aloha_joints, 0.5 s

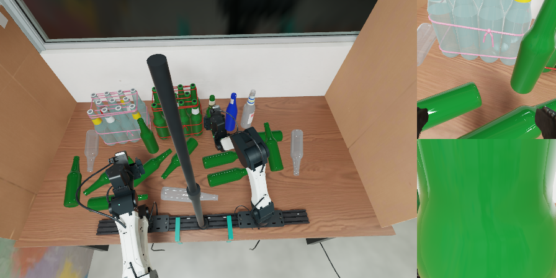R joints 25 121 62 45 16 4, 530 -66 129, 97 12 -23, 13 -99 1, 66. L joints 16 20 26 -32 -1 -1, 215 319 212, 86 28 -43, 30 -95 -1, 90. Camera -200 -23 1008, 55 -1 -84, -4 -100 -1
[0.274, 0.342, 0.447, -0.555, -0.025, -0.012, 0.98, 0.430, 2.118, 1.085, 0.784, 0.274, 0.077, 0.71]

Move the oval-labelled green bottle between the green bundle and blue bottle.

[0.274, 0.342, 0.447, -0.555, -0.025, -0.012, 0.99, 0.425, 2.148, 1.061, 0.804, 0.268, 0.092, 0.27]
